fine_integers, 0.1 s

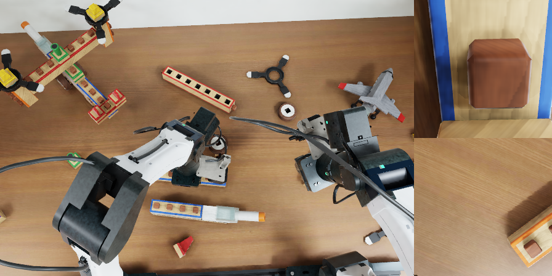R 235 -199 193, 34 12 -93, 37 -93 2, 55. L 265 69 22, -2 1 -100, -99 15 2, 32. Camera 30 27 893, 36 -1 -93, -5 -100 -1
23514,-19859,19261,-29852,-5737,-5607,5505,26513,6867,2224,20488,-23759,-293,3173

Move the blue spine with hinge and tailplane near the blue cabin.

23518,-19857,19268,-29851,-5737,-5610,5564,26513,7190,1211,20383,-23845,-314,0
